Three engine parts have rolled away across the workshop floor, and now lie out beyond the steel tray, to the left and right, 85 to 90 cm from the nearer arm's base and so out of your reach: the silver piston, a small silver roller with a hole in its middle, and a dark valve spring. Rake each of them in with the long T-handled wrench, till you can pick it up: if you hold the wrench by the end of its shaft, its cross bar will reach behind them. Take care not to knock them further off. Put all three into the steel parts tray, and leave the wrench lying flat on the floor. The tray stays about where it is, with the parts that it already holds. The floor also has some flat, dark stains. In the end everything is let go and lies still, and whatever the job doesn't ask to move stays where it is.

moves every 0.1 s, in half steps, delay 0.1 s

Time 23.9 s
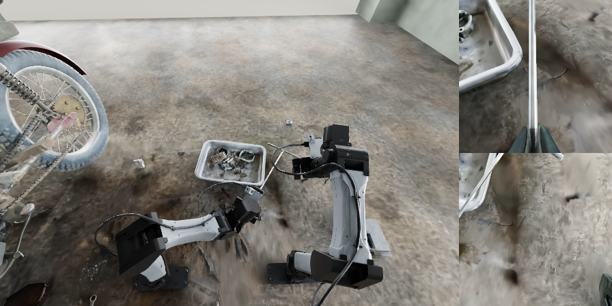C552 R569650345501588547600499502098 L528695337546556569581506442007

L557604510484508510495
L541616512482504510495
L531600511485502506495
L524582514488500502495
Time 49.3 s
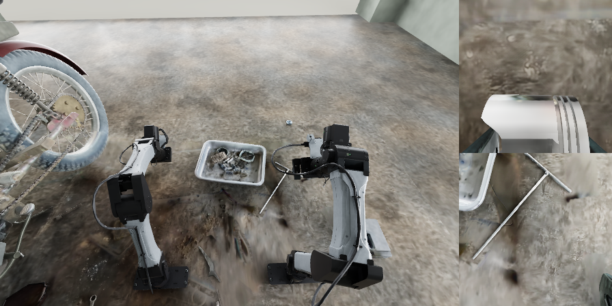C552 R569650345501588547600498502098 L424700396500591542600501499046

L645452493502512502490
L645454493502512500490
L645448503506512501490
L644448511508512501490
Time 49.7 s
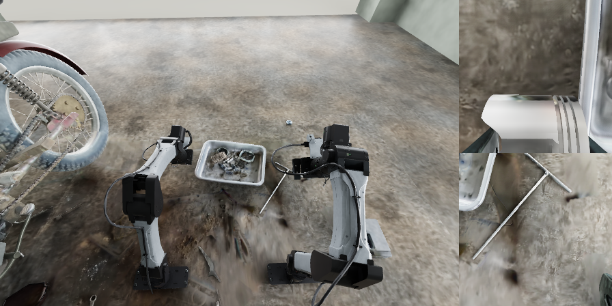C552 R569650345501588547600498502098 L450699392503593537599501488046

L644462513504512501490
L622500508498510502490
L602526509496508501490
L560550507496502501490
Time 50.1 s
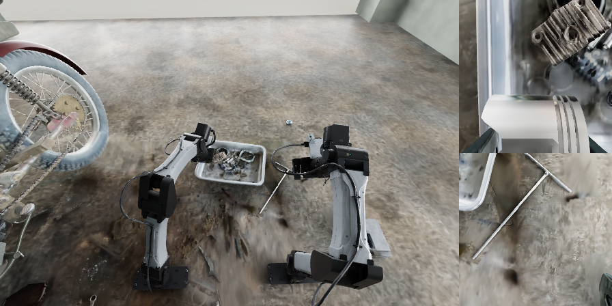C552 R569650345501588547600498502098 L473699391506594533598501478046

L531562509498500502490
L513556510
L501556504497498504490
L498546502
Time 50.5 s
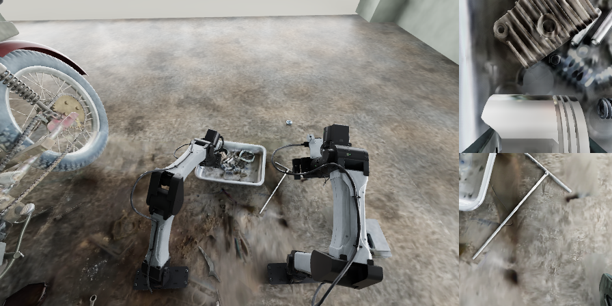C552 R569650345501588547600498502098 L477710391506595531598501478046

L499534506
L501526506
L501524508
L501526506
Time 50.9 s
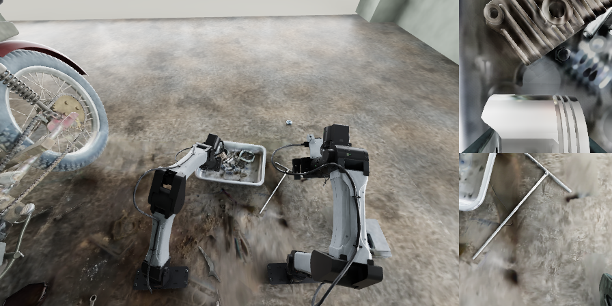C552 R569650345501588547600498502098 L477716391506595531598501479046

L499526506
L499518504
L501508506
L501500508
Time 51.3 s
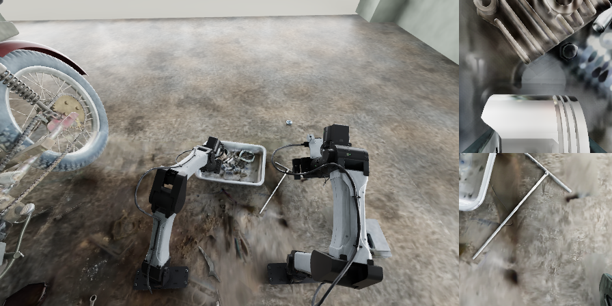C552 R569650345501588547600498502098 L477719391505595530598501479046

L501498508
L503498508
L503498508
L501498506
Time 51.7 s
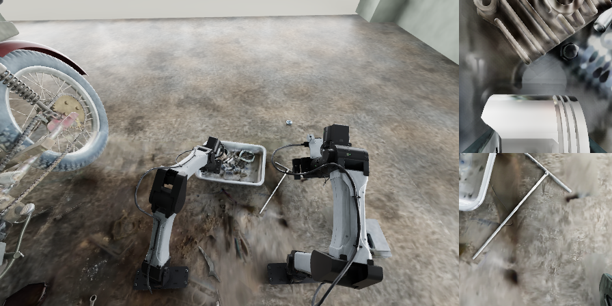C552 R569650345501588547600498502098 L477719391505595530598501479046

L501498506
L501498506
L503498507
L503498507
L501496506
L502496502
hold
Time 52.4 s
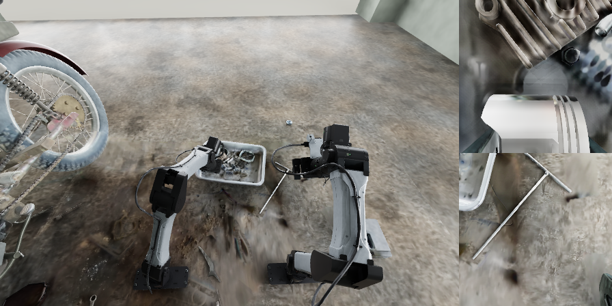C552 R569650345501588547600498502098 L477719392505595531598502479046

hold
R490512497502504500460 L502498500500500498518
R481524491506510501460 L502498502500500498518
R462546480508518501463 L501474504500500498516
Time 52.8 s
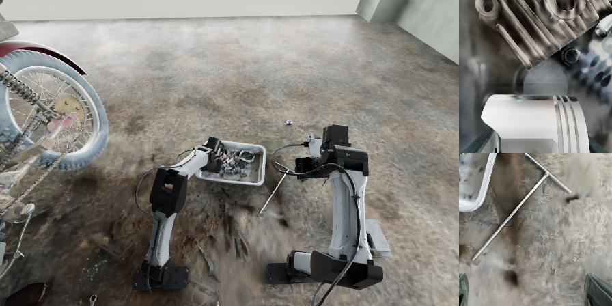C552 R568652346500588548600499501059 L477719392505595531598502479062

R452558469512528500481 L503452507
R443572461516538500491 L503408508504500499500
R444586457516548500500 L502378512506500499500
R448592458518556499500 L489356504508500497500
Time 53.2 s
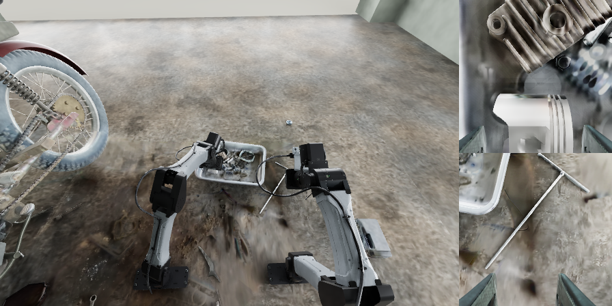C552 R554664340503583555600499495040 L477709393504595530598503479063

R453594461521564497500 L476344500513498496500
R459590466525568496500 L434366468515494496500
R462586470531570494500 L400374449521490495500
R461582476535572495500 L363392425519486497500
